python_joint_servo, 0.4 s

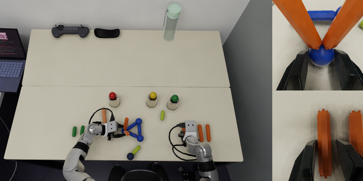R joints -14 -43 -3 -16 78 70 -35, 268 -237 12, 57 -1 -82, -3 -100 -1, 28. L joints -38 52 -49 28 -36 -15 -62, 284 62 20, 4 -87 -49, -100 -4 -1, 34. Camera 39 2 1020, 42 -1 -91, -4 -100 -1
right.servo_j([-0.246, -0.759, -0.056, -0.279, 1.359, 1.230, -0.616])
right.gripper.move(0.028)
left.servo_j([-0.664, 0.899, -0.857, 0.486, -0.636, -0.258, -1.086])
left.gripper.move(0.034)

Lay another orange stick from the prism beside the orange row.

right.servo_j([-0.253, -0.757, -0.088, -0.290, 1.407, 1.266, -0.669])
right.gripper.move(0.027)
left.servo_j([-0.663, 0.901, -0.859, 0.471, -0.639, -0.243, -1.079])
left.gripper.move(0.000)
